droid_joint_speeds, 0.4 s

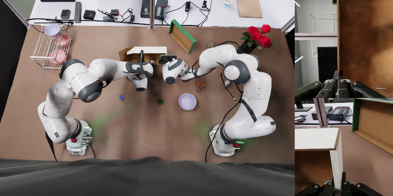R joints 10 46 34 -109 -126 128 134, 609 -112 65, 85 3 -52, 3 -100 0, 10. L joints -55 37 4 -109 118 120 -62, 602 80 150, 98 2 -18, -18 0 -98, 4. Camera -147 4 1219, 32 2 -95, 3 -100 -1

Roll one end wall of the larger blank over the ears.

[0.00, 0.01, 0.00, 0.00, 0.00, -0.01, 0.00, 1.00, 0.00, 0.00, 0.00, 0.00, 0.00, 0.01, 0.00, 0.99]
